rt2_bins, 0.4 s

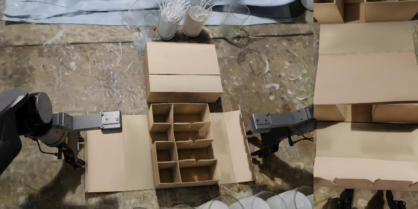R 399 -269 29, 1 33 -94, 100 -4 -1, 54. L 419 208 27, -1 -33 -94, -100 4 0, 55. Camera 163 192 859, 40 -21 -89, -14 -97 17

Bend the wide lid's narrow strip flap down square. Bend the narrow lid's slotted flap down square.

0 128 129 124 152 126 128 22 128 127 124 104 128 128 23
